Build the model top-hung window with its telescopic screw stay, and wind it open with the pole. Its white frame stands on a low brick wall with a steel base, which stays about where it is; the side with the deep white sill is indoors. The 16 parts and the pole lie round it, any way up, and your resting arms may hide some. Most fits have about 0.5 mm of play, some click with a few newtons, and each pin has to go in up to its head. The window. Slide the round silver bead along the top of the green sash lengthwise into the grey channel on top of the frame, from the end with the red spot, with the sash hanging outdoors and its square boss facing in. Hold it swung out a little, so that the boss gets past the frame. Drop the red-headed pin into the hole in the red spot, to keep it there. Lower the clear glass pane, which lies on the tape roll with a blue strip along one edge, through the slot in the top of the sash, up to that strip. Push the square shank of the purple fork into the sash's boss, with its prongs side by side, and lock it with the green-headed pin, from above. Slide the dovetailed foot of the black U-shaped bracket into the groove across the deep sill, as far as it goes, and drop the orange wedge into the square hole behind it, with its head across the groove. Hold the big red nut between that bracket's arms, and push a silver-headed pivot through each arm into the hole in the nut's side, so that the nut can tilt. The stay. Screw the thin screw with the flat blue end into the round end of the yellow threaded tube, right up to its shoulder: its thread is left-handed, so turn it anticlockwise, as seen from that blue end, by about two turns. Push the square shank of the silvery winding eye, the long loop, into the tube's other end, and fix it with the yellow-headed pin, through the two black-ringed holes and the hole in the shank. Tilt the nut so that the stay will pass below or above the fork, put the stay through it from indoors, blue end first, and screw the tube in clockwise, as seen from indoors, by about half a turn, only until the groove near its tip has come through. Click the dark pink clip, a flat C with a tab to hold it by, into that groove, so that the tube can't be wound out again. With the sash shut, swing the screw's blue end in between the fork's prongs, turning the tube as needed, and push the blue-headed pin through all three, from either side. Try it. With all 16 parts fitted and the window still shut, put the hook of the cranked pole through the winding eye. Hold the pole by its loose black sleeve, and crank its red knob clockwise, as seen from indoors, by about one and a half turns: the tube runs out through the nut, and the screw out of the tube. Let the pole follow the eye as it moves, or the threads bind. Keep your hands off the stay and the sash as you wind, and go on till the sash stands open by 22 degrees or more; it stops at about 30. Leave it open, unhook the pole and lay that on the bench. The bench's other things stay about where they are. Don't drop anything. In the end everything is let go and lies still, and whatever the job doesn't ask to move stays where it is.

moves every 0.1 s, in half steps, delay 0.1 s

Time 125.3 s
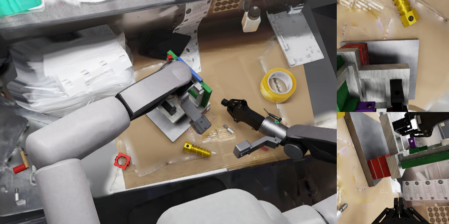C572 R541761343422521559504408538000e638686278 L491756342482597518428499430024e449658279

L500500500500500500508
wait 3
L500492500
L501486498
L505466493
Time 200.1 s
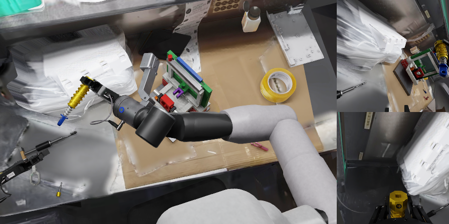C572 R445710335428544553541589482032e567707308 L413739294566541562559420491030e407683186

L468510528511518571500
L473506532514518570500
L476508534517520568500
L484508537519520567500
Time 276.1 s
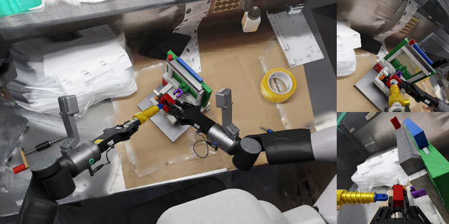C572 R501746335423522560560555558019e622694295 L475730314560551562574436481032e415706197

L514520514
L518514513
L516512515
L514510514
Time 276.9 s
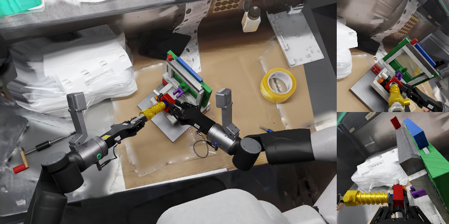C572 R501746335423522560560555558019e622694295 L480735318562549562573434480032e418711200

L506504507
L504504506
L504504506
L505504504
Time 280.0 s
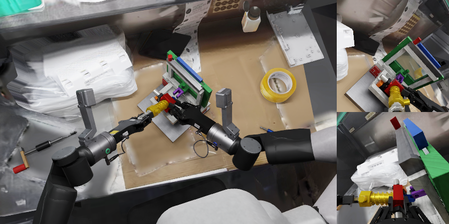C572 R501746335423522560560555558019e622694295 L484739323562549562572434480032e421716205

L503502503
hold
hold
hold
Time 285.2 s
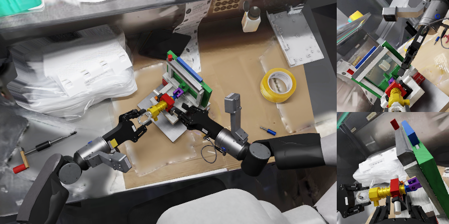C572 R507745331423522560560555558028e627691293 L483745324574520564536568436032e412705209

L505508493504490495490
L504504495
hold
hold
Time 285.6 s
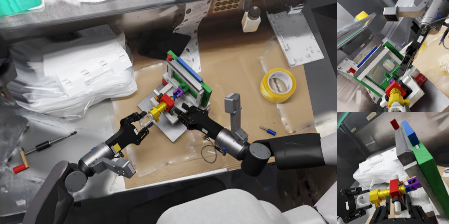C572 R507745331423522560560555558028e627691293 L484746323572516568541569440032e414707207

hold
L500504500503500497490
L498508499507500492490
L498514499511500487490
L498516499514500486490
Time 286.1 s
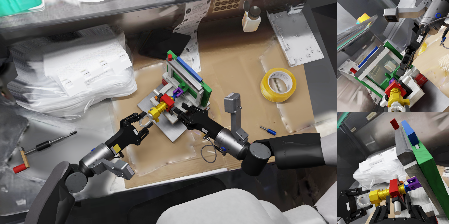C572 R507745331423522560560555558028e627691293 L484747322572513568543569442032e414708207

L500512500509500488490
L500512500508500490490
L500512500511500489490
L500512500509500488490
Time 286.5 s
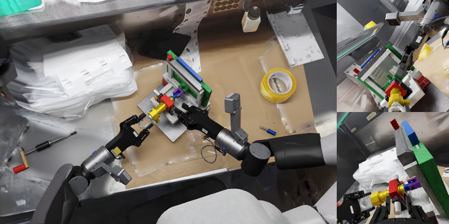C572 R507745331423522560560555558028e627691293 L483749322573501568548570447032e418713209

L500510500508500490490
L500506500504498495490
L500506500
L500506500
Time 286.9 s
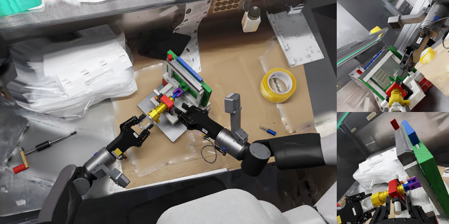C572 R507745331423522560560555558028e627691293 L483750322573492568553570452032e422716210

L500506500
L500506500
L500506500
L500506500
L500506500
L500506500
L500506500
L500506500
L500506500
L500506500
L502508501501498498490
L502508501503498497490
L502510501501498496490
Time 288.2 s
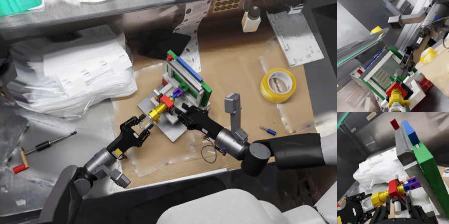C572 R507745331423522560560555558028e627691293 L483750322572492569553570452032e422717210

L502510501501498496490
L502508501
L502506501
L502504501
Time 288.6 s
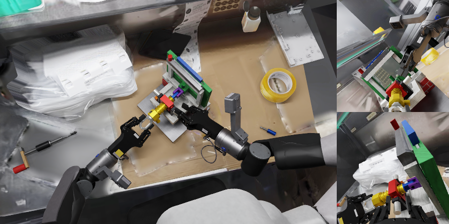C572 R507745331423522560560555558028e627691293 L484751322571488569556569454032e424719211

L502504501
L502504501
L503504499
L503504499
L502504501
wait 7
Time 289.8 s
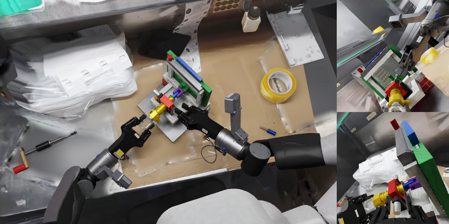C572 R507745331423522560560555558028e627691293 L484752322571489570556569454032e424719210

L501496498499500504490
L501494496495498507490
L501492496493498506490
L501490496494500504490
L501494498
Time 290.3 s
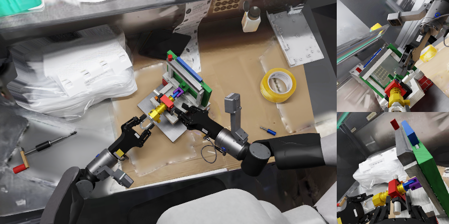C572 R507745331423522560560555558028e627691293 L484751322570494571554570453032e422717209

L501496498
hold
hold
hold
L500496500
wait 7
R511498494 L500498500499500502490
R521496489 L500498500497500503490
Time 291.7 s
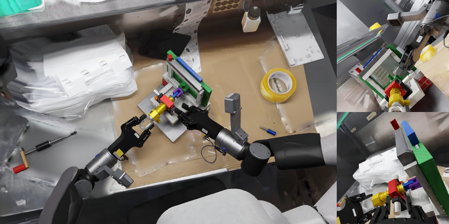C572 R507744331423522560560555558028e627690292 L484751322571495571553570452032e421716208

R551494473501498503500 L500496500
R575492460505496504500 L500496500497500503490
R598500456515492512500
R604502456523486519500
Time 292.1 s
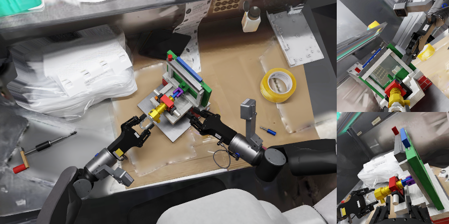C572 R517740325420514558555555563028e633685287 L484750322571498571551570450032e420715208

R603518465524486516500
R592520471525488514500
R578520476524492511500
R569520477521494508500e514526458
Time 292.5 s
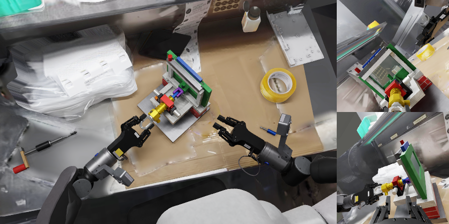C572 R535740319414492550541548578028e637682282 L484750322571498571551570450032e420714208

R562518479519494505500
R566520478520496503500
R573524477520498499500e520530420
R577526478520500497500e516526420
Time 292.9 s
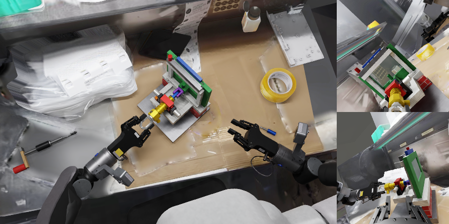C572 R545740315412479543534537587028e640687273 L484750322571499571551570450032e420714208

R585530479520502493500
R584534481520504488500
R590534483519504477500
R597536486517506466500
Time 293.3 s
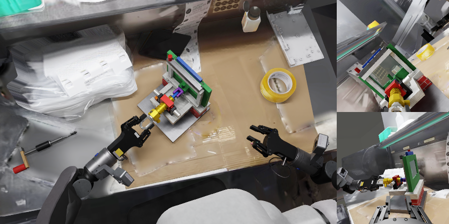C572 R560744312411477539535520592028e642689260 L484750322571499571551570450032e420714208

R601544487509506454500
R600550489500506449500
R592558495491502445500
R582562499483502444500e513420505
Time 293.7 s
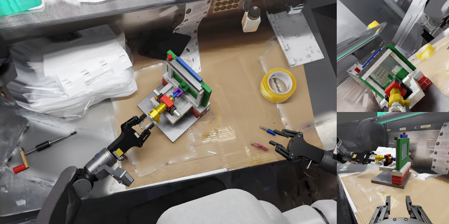C572 R579752311409504541541502591028e646680253 L484750322571499571551570450032e420714208

R560572506480500456500e504466489
R555576519482504468500
R530564529491502484500
R508546529e493558485
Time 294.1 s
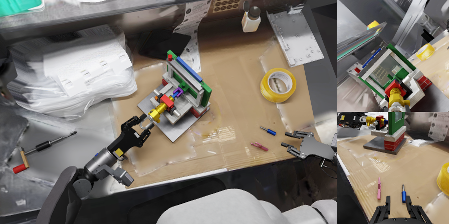C572 R590767313414533539542501591028e647674254 L484750322571499571551570450032e420714208

R500530523e491558467
R498516527504504501500
R499508515
R499504504
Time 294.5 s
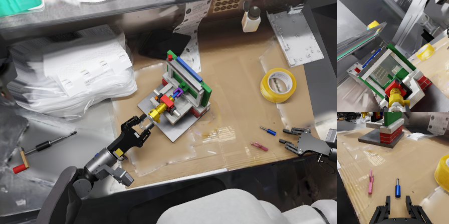C572 R591772317415534539542500591028e645682252 L484750322571499571551570450032e420714208

R501504498
R501504496
R503504497
R503502497
R501502498
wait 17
R497502501
R492504503
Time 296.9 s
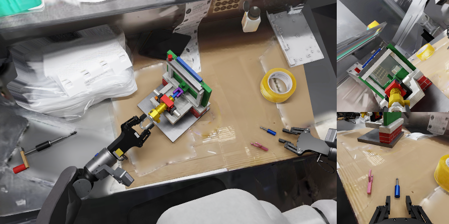C572 R591773317415535539542500591028e645683251 L484750322571499571551570450032e420714208

R484506509499502502500
R479506511501504503500e494522483
R482504508e495520481
R485500511
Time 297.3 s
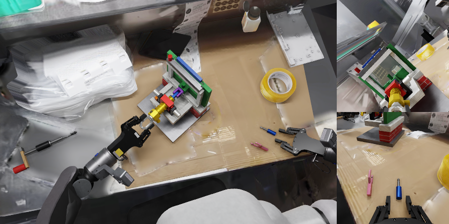C572 R588775318415535540543501590028e645685250 L484750322571499571551570450032e420714208

R487500512
R486502509
R491502507
R491502507
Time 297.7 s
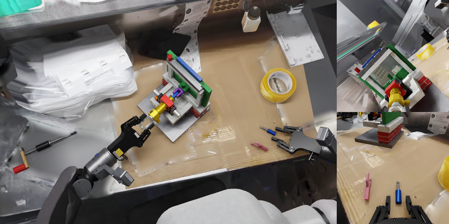C572 R585775319415534540543500590028e644687249 L484750322571499571551570450032e420714208

R489502506
R492502505
R492500505
R494500504
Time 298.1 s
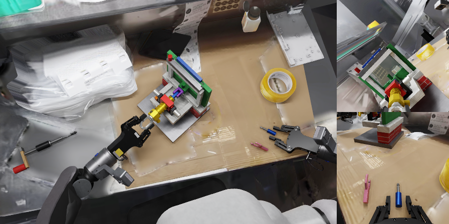C572 R584776320415534541543500590028e644688250 L484750322571499571551570450032e420714208

R497500503500500500472
R497500501500500500472
R499500502500500500483
R499500502500500500490
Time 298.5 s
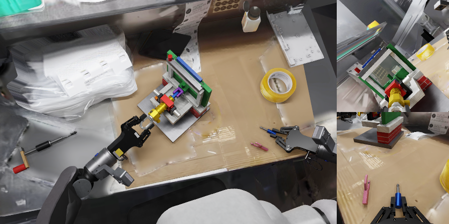C572 R583776321415534541543500590011e644688250 L484750322571499571551570450032e420714208

R499498502500500500490
R499498502500500500490
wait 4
R499496502
R500494500
R500484500
R500478500
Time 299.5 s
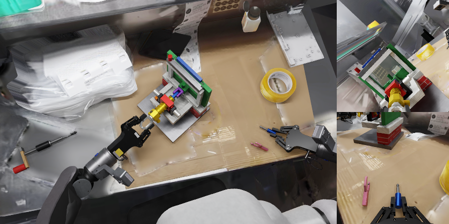C572 R583775321415534541543500590011e644687250 L484750322571499571551570450032e420714208

R479472505504486495490
R458472510508472490490
R428454521517462489490
R408440527524460492490
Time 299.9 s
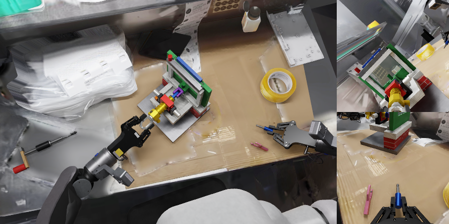C572 R577770322412537531532495595011e645683254 L484750322571499571551570450032e420714208

R395430528529482507490e496514505
R393428523529502520490e494544466
R388436502519528533490
R385442492514546542490
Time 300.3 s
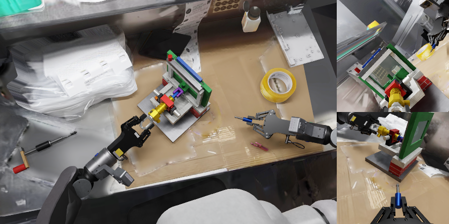C572 R558757327409527531526479594011e643686254 L484750322571499571551570450032e420714208

R381466469508546531490
R378480466504542517490
R383486475510532495490e429580406
R390492486513524477490e428572432
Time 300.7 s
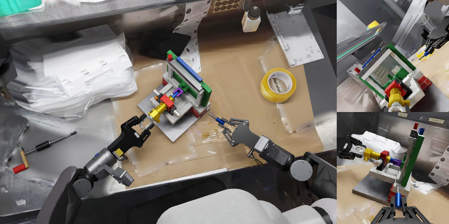C572 R538753323418512556553478582011e636701236 L484750322571499571551570450032e420714208

R414486512520522465490
R431482525525518458490
R449472538529520458490
R456462547531522458490
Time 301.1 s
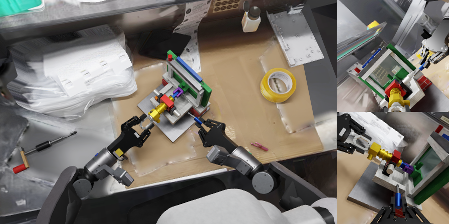C572 R520754324436525573555448566011e623715227 L484750322571499571551570450032e420714208

R462466543531520465490
R467470537530516473490
R479492522518508481490
R486504514511504489490
